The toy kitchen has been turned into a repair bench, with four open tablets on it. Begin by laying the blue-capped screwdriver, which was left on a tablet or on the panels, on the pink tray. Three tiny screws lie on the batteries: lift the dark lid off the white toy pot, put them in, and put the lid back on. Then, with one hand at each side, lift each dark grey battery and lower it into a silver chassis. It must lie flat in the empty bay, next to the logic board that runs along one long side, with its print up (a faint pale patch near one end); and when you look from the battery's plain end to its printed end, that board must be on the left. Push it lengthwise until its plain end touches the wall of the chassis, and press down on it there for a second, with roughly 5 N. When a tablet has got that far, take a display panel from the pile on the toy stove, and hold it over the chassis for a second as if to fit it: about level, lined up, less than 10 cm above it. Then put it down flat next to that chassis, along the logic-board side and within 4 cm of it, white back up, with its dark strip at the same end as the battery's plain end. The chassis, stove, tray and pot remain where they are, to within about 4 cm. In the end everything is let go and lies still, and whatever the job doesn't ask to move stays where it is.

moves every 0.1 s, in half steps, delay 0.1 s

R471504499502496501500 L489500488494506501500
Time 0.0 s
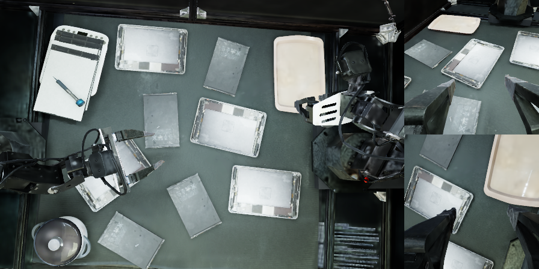C585 R574668279472589536595521522062 L486675252592528528529500404061

R440508501507492502500 L476502477489512505500
R434508501509490502500 L475496475486512503500
R429504504509490504500 L469494467483516506500
R419498506512490505500 L460496459482520509500
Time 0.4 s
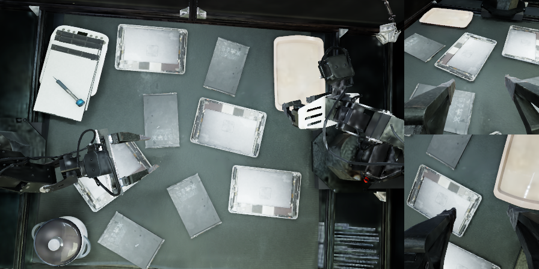C585 R563672279470588537594521527062 L481675247592535517521493402061

R419496506512490507500 L458496457482520509500
R417496505512488507500 L455498454480522511500
R413498508512488507500 L450500451481524513500
R417496507512490507500 L454500456483522513500
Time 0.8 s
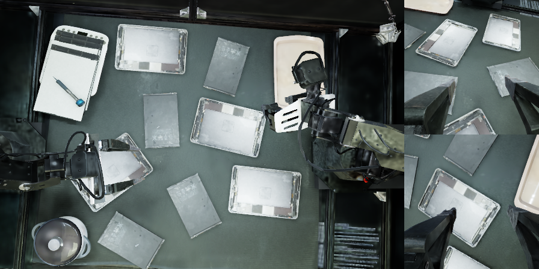C585 R550674279466585540592521533062 L473675239591542500508481402061

R417496505512490507494 L454502456485522514495
R412496504512488507494 L449502453488522518495
R417496505510488508500 L452502457490520517500
R417496505510488508500 L451502453490522519500
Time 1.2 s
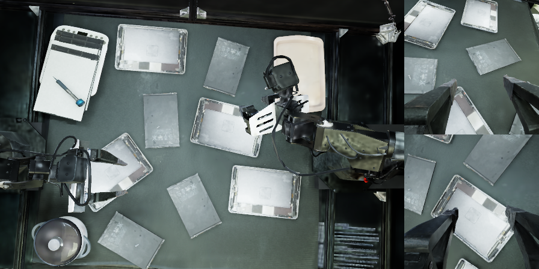C585 R538675279462582543590521539056 L465675232586549487499475403057

R411494506512488507500 L448502449491524521500
R417492505512490507500 L451502453493522520500
R414494504510490508500 L454500456497520521500
R412494504510488508500 L453500454504524522500
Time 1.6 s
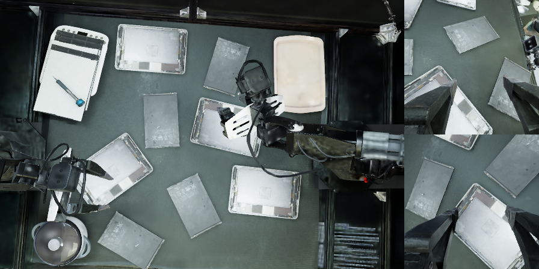C585 R525678279458579545587521545056 L455676224576559472491467406057

R416492503511490510500 L462494456507524519500
R414490504511490510500 L465490460507524519500
R410492503513488509500 L465490460505522519500
R416490503511488510500 L468490463505520519500
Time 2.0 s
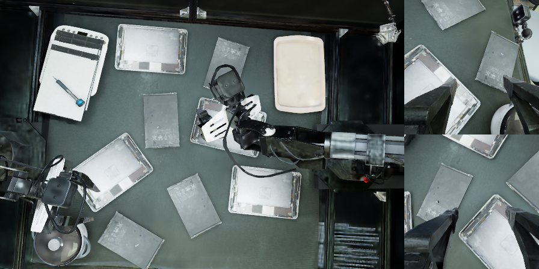C585 R511680279454576546584520551056 L447677217562570464481469407057

R414488504511490510495 L470490462507520519495
R410488505513490509495 L470488462509520520495
R417488505511490510500 L472490464509520520500
R416486503511488510500 L473494466511520520500
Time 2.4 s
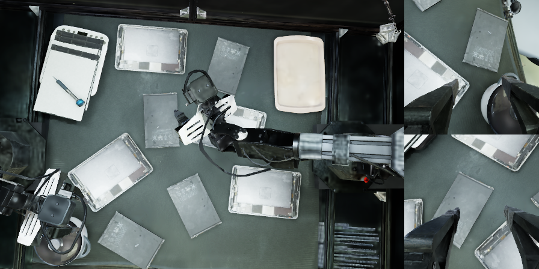C585 R496683279448572547579519558052 L440677210546580461473472408052

R413484506511490510500 L473492466513520519500
R416482503511490510500 L475492467513518517500
R414482502511490510500 L476492469515518519500
R410482503511490512500 L476492469517518518500
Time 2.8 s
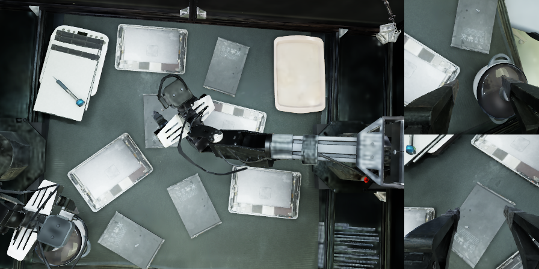C585 R484685279445569547576517563052 L434677206533587464466475409052

R416482503511490510500 L478494471517516516500
R416480503511490510495 L477492469517516516500
R412478504511490512500 L477490469519518516500
R416476503511490512500 L478492471518516514500
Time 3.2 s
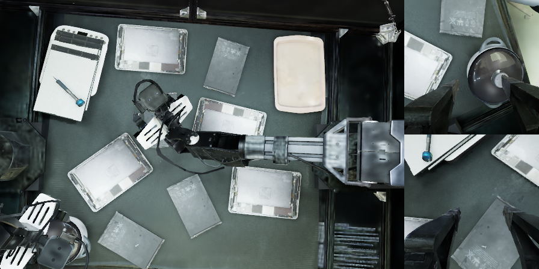C585 R471687279441565548572516568048 L429677202519594472459482411052

R414474504511490510500 L478492471520516513495
R410474505511488512500 L476492471522516513495
R417472505511490512500 L478490471519516511500
R417470505511490512500 L478492471521516511500
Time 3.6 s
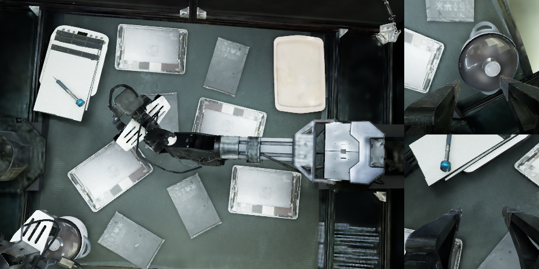C585 R456690279436561547566513574048 L423677197507599485450490414048

R416466503511490512500 L478494473521514511500
R422466504509492510500 L481494474520514507500
R443462502507496511500 L489494480514510505500
R452458504505496511500 L497502486507506502500
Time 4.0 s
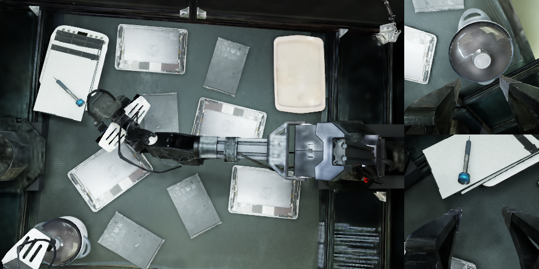C585 R446692279433558546563511577048 L420678194501600496443497418048

R455456503505496511500 L499508490
R457456503504496509500 L501508489502500500500
R462454506504498509500 L500510492502502501500
R469454506504498509500 L498508492
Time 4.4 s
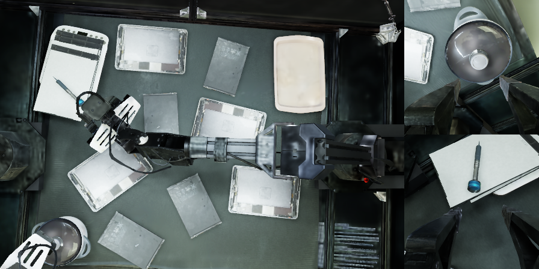C585 R440694279432557546561510579048 L419680193500600498443498418048

R472452505502498510500 L499506494
R474448505503498512500 L499506494502500500500
R474452505502498510500 L497508497
R474450505504498509500 L497510497
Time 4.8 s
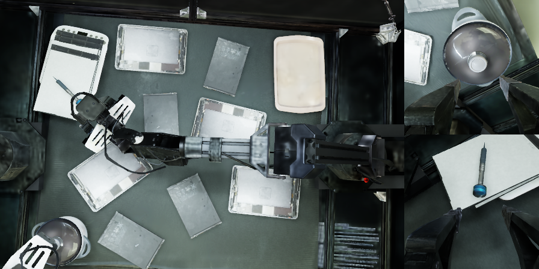C585 R437694278430556545560510580048 L419681192500600499442499419048

R477450506504498509500 L500508498502500500500
R483448504502500510500
R487446505502500510500
R489446505502500510500
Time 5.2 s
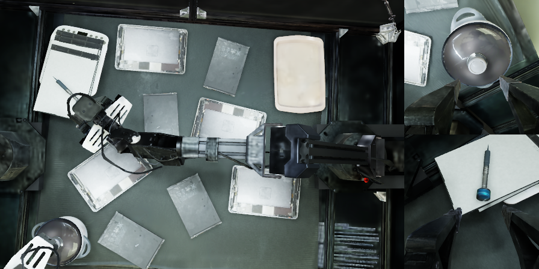C585 R436695279430555545559510580048 L419682192500600500442500419048

R489446505502500510500
R489446505502500510500
R490452502502500508500
R495458503501500506500
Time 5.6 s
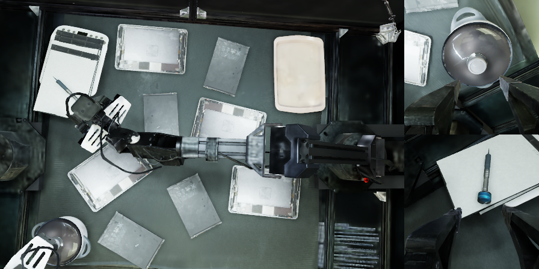C585 R435693279429554546559510580048 L419682192500600500442500419048

R497466503
R497472503
R499484502
R500494502
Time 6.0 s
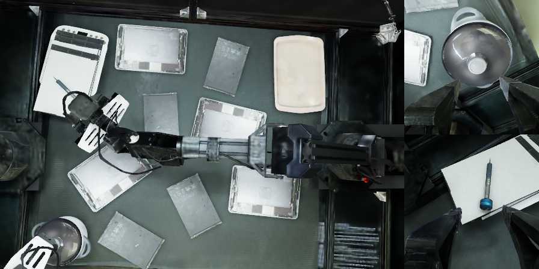C585 R434688279428553546559511580048 L419682192500600500442500419048

R500496502
hold
hold
R494512508498504500493
R488522518500506500493
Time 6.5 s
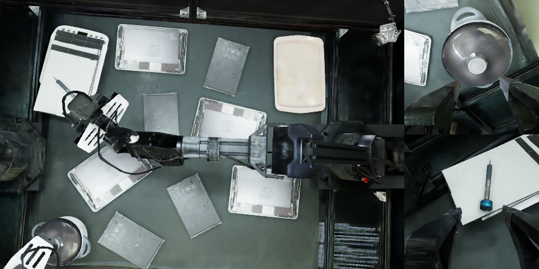C585 R434687279428552546559512580045 L419682192500600500442500419048

R490532517
R496556516499504494500
R496558516499504494500
R496556517
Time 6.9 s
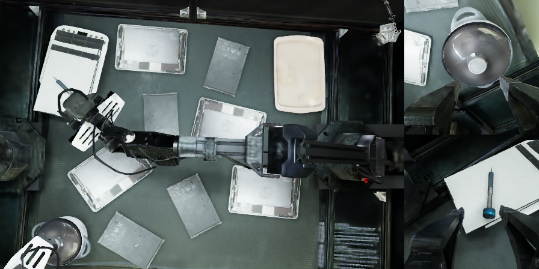C585 R431687280428551547560513579042 L419682192500600500442500419048

R498556517
R502550514
R502548514
R501550512
